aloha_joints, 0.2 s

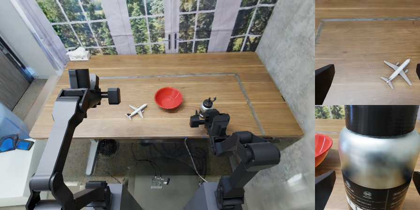R joints 3 96 18 65 0 0, 390 -229 90, 97 5 -24, 5 -100 -1, 86. L joints -1 69 75 -45 0 0, 351 247 288, 77 0 -63, 0 -100 0, 86. Camera -112 6 795, 62 1 -79, -1 -100 -3
[-0.015, 1.209, 1.301, -0.777, -0.007, -0.003, 1.00, 0.055, 1.676, 0.314, 1.127, -0.002, 0.005, 1.00]

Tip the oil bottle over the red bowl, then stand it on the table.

[-0.015, 1.209, 1.301, -0.777, -0.007, -0.003, 1.00, 0.055, 1.679, 0.315, 1.129, -0.002, 0.005, 1.00]
